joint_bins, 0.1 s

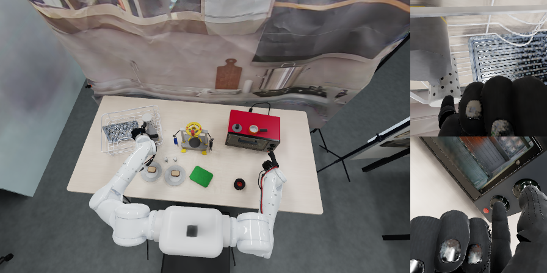R joints -99 -72 110 -103 71 45 -46, 477 -419 142, 98 -7 17, -17 2 98, 27, tips -7 -138 192, 0 -175 189, -4 -127 90, 6 -125 86, 10 -126 69. L joints 66 -45 -55 -91 58 49 -34, 541 366 133, 22 -21 -95, 64 77 -2, 91, tips -76 100 183, -70 219 183, -11 134 94, -1 132 79, 10 126 67. Camera -47 -36 1305, 46 2 -89, 7 -100 1

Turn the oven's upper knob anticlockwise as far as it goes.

129 128 128 129 131 129 124 74 128 128 128 128 128 128 128 128 128 128 128 128 128 128 128 128 128 128 130 128 128 129 255 128 128 128 128 128 128 128 128 128 128 128 128 128 128 128
